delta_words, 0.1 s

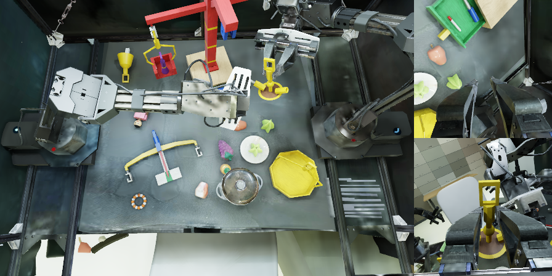R 145 497 312, -48 -11 -87, -84 33 43, 15. L 93 626 316, 18 83 52, 23 -55 80, 16. Camera 828, 0 96 29, 100 0 0

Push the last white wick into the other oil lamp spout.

R right 0 close 15 L left 4 down 33 away 18 tipnear 6 ccw 4 tipleft 1 close 1
